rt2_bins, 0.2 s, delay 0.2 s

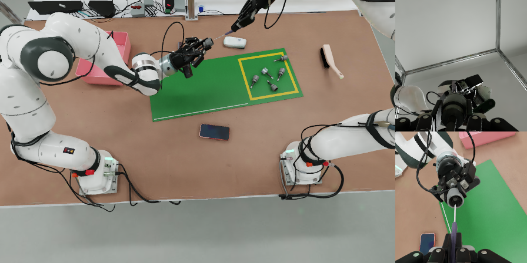R 428 -150 443, -12 57 -81, 95 -19 -27, 10. L 424 -46 365, 11 -86 49, 97 21 15, 32. Camera -174 26 1018, 31 -2 -95, -4 -100 1

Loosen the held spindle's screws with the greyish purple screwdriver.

0 128 131 127 128 128 128 254 128 128 128 128 128 128 254
